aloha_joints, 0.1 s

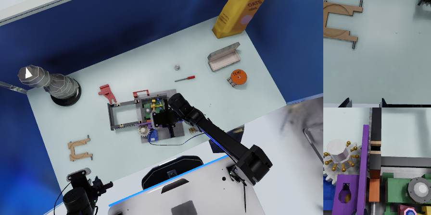R joints 23 106 69 -22 -37 -45, 359 -39 79, 14 71 -69, 98 -20 -1, 6. L joints -9 56 61 -66 -4 -9, 230 273 194, 47 -1 -89, -1 -100 0, 28. Camera 284 -35 968, 14 -6 -99, -37 -93 0
[-0.165, 0.981, 1.063, -1.148, -0.078, -0.161, 0.32, 0.406, 1.857, 1.199, -0.377, -0.649, -0.789, 0.06]

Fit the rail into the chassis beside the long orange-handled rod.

[-0.165, 0.981, 1.063, -1.148, -0.078, -0.161, 0.32, 0.405, 1.867, 1.197, -0.374, -0.649, -0.795, 0.00]
